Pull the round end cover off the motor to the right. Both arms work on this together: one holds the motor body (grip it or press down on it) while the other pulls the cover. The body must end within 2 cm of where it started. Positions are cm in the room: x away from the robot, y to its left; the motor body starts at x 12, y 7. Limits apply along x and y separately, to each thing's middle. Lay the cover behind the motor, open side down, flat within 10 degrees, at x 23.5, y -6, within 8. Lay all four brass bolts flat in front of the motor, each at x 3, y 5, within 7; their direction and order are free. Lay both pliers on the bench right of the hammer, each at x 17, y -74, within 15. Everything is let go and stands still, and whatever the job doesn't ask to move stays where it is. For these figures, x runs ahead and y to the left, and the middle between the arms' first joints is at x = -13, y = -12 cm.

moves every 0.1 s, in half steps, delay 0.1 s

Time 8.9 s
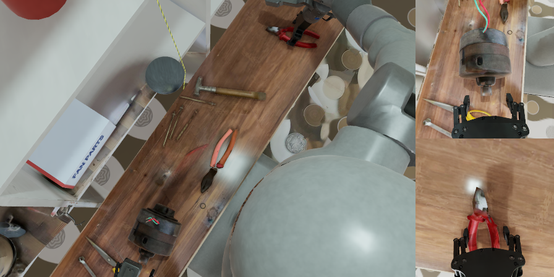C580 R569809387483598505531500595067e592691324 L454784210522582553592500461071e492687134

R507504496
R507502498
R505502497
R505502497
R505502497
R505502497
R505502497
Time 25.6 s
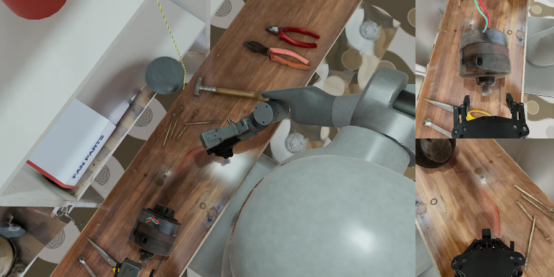C580 R500802289440575471457501590000e601701294 L454784210522582553592500461071e492687134

R501500515500506500518
R501500529500512500518
R508498560500524500514
R513498581500534500500
R515498588502538500500
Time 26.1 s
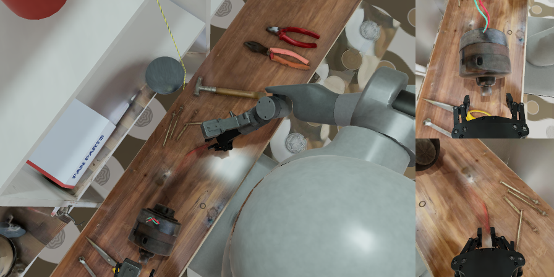C580 R500801298436574479469500595017e602701293 L454784210522582553592500461071e492687134

R514498584500536500500
R510500560500526500500
R506500541500518500500
R504502516498508500500
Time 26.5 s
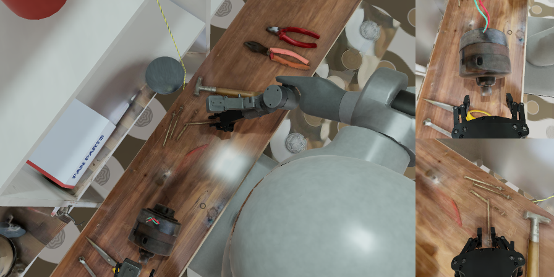C580 R502800313433574494490499600017e604700291 L454784210522582553592500461071e492687134

R505502505
hold
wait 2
R502514500500502500492
R502530499500502500492
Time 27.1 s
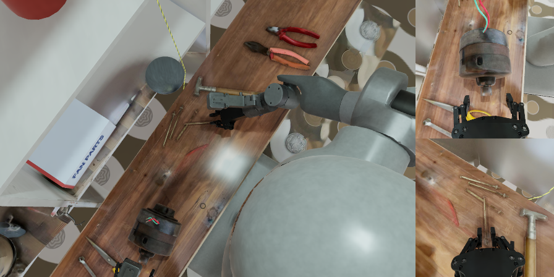C580 R503802314433574495493500600015e603701291 L454784210522582553592500461071e492687134

R499536498500500500495
R495536497
R492528498
R488522499
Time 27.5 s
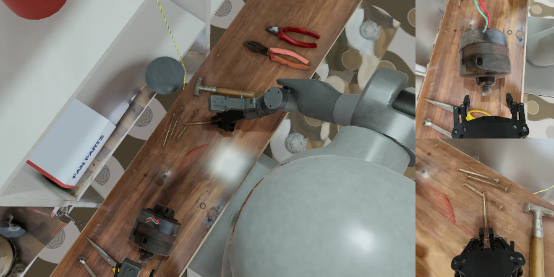C580 R504809314433574495493500600010e600703290 L454784210522582553592500461071e492687134

R490510500
R494502499
R496500499500500500490
R496500499500500500490
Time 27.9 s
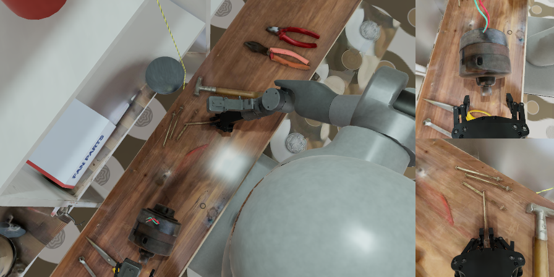C580 R503810314433574495493500600003e598704291 L454784210522582553592500461071e492687134

hold
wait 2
R504482499
R513464499
R520456501
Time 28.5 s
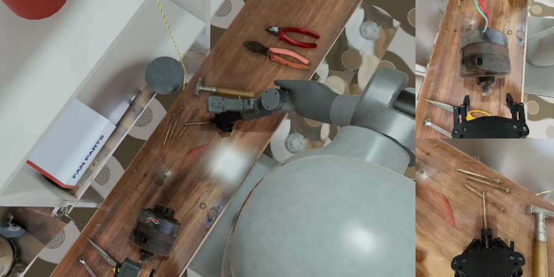C580 R503807314433574495493500600003e599703290 L454784210522582553592500461071e492687134

R522458501
R514476501
R506494499
hold
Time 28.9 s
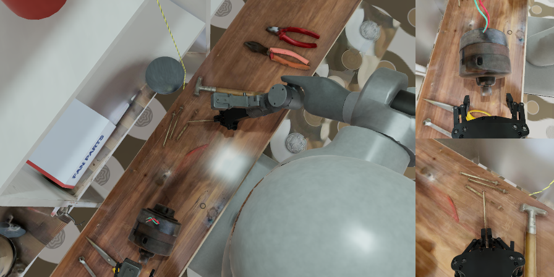C580 R505801314433574495493500600003e605700290 L454784210522582553592500461071e492687134

hold
R499498479500490500497
R496498458500480500497
R488500417500462500497
R481498386500448500497
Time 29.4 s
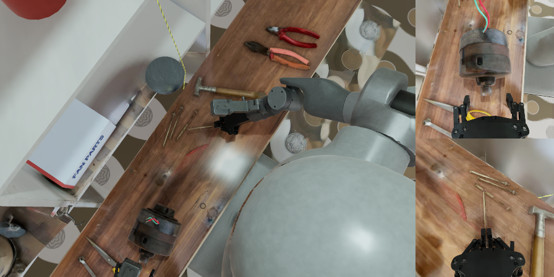C580 R505802304435575485478500598003e604700292 L454784210522582553592500461071e492687134

R476496364500440502497
R475496358500434502497
R474496354500432502497
R475498358500434502497
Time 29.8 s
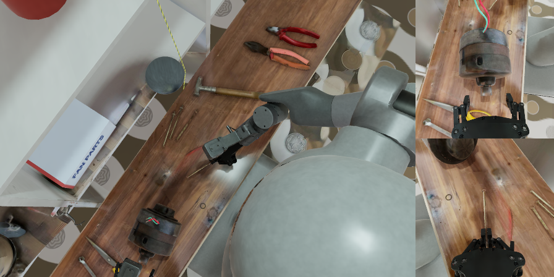C580 R502802275449575457436500577003e597702296 L454784210522582553592500461071e492687134

R470500353500438502497
R466502356500442502497
R458508368500460502497
R453516383500478502497
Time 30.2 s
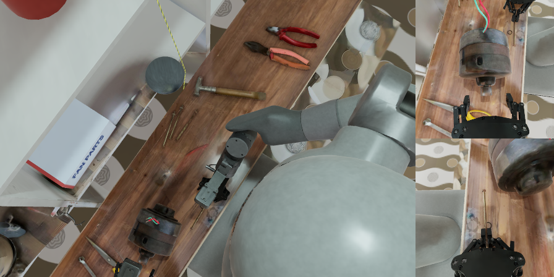C580 R496803245469574441411500546003e583708295 L454784210522582553592500461071e492687134

R462522410500490500497
R470522437
R483524467
R490524481
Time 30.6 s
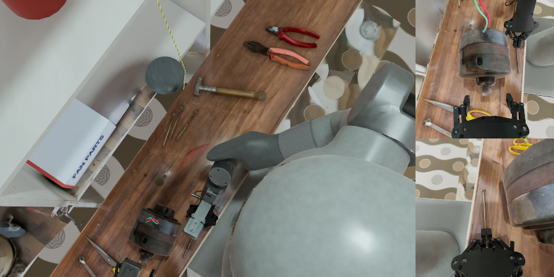C580 R490808231472574439409500542003e572711288 L454784210522582553592500461071e492687134

R495516495500500500514
R497504497500500500507
hold
hold
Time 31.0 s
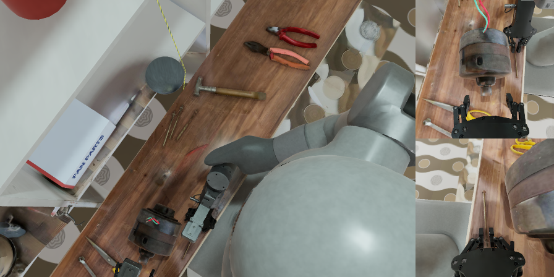C580 R489810230472574439409500543010e570711286 L454784210522582553592500461071e492687134

hold
hold
hold
hold
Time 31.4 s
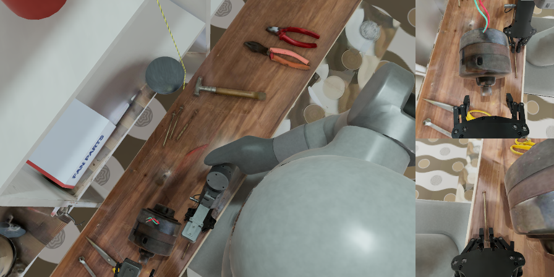C580 R489809230472574439409500543010e571711287 L454784210522582553592500461071e492687134

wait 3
R506484510
R510468519
R526462552
R536464579
R529478616502504499524
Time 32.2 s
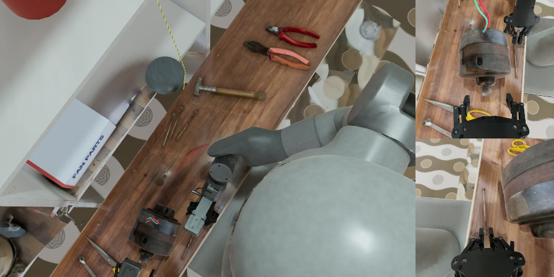C580 R492803237472574439409500542010e576710292 L454784210522582553592500461071e492687134

R517484632504506499524
R501492646507508498516
R488496648507510496500
R482500650509510496500
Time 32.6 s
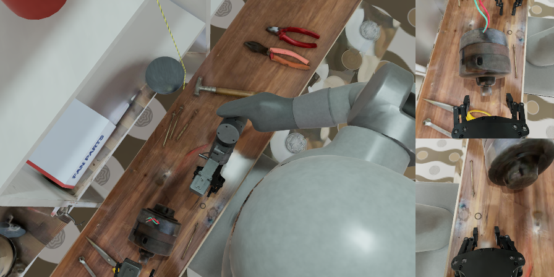C580 R495801264471577443411501546033e581706303 L454784210522582553592500461071e492687134

R484500648509510498500
R486498649507510498500
R487498651507510496500
R484498638507510498500
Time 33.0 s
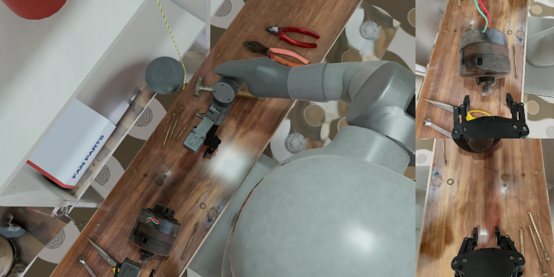C580 R492801297470581449415501552033e577702313 L454784210522582553592500461071e492687134

R484498624507510498500
R491498588505506497500
R491496560504504501500
R497496530
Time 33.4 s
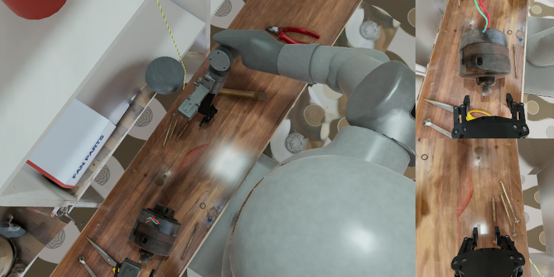C580 R490801315469583454417500556033e571700318 L454784210522582553592500461071e492687134

R499498512
hold
hold
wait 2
R491512502498502500476
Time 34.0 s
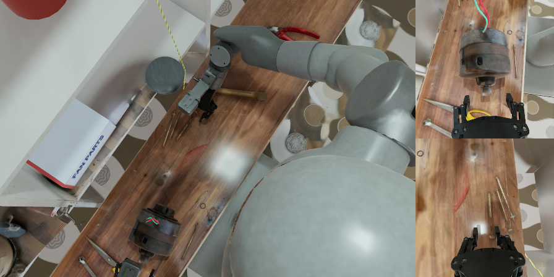C580 R490801317468583454417500556033e570700318 L454784210522582553592500461071e492687134

R485526502498500500476
R482534500500500500484
R484536498
R491530496
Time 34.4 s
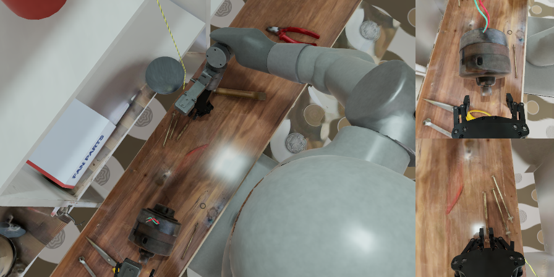C580 R487807317468583454418500557009e562701317 L454784210522582553592500461071e492687134

R493524494
R499514496
R501504496
R502500499500498498491
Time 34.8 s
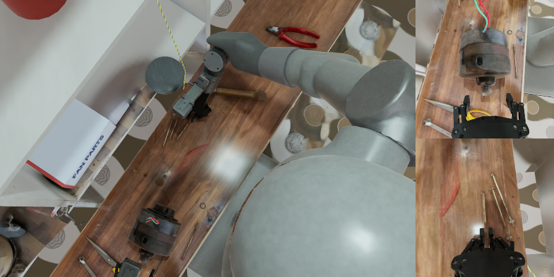C580 R486810317468583454418500557008e557701316 L454784210522582553592500461071e492687134

R502502499500498498491
hold
hold
hold
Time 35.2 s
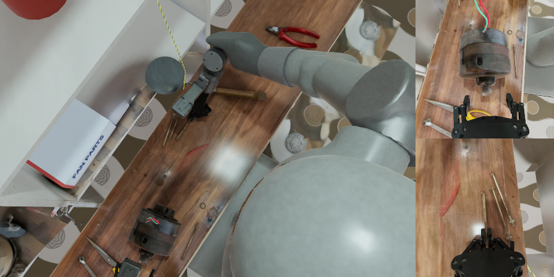C580 R486810317468583454418500557003e559701316 L454784210522582553592500461071e492687134

R507480504
R513460507
R521458507
R527462498
R519478497
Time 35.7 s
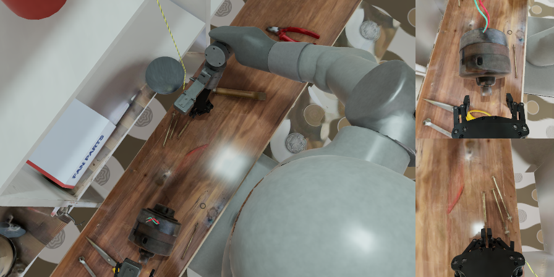C580 R488803318469583454417500556003e565700318 L454784210522582553592500461071e492687134

R509494498
hold
hold
hold
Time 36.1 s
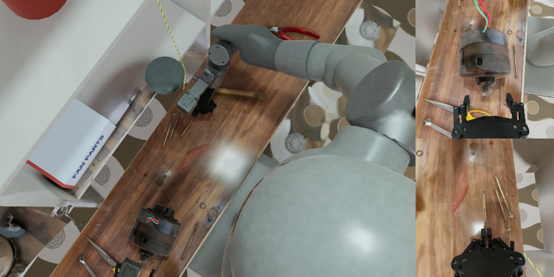C580 R490801317469583454417500556003e571700318 L454784210522582553592500461071e492687134

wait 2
R502500482
R505500462
R512502425500496502497
R519502400500494500497
R525504372498492500497
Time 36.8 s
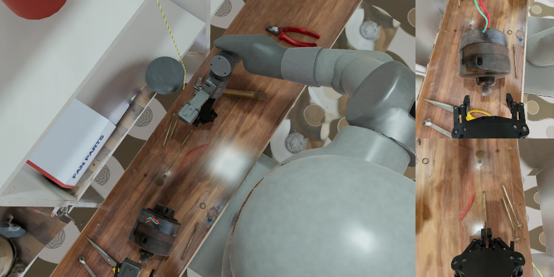C580 R492801305469583454417500556003e576702315 L454784210522582553592500461071e492687134

R524502362500492500497
R526502354498492500497
R524500351498492501497
R524502353498492500497
